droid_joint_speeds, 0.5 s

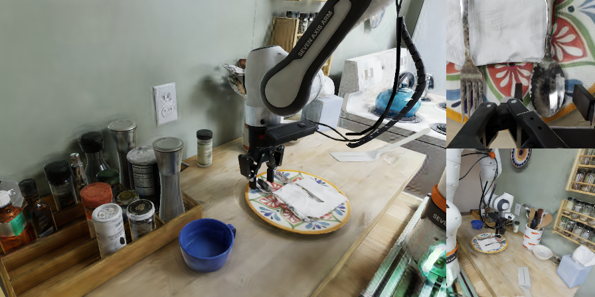R joints 1 6 16 -147 4 147 22, 396 133 30, -13 3 -99, 16 99 1, 60. Camera 29 666 463, 62 -64 -46, -70 -71 4

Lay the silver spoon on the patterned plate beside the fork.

[0.00, -0.33, 0.00, 0.02, 0.11, -0.33, -0.06, 0.19]
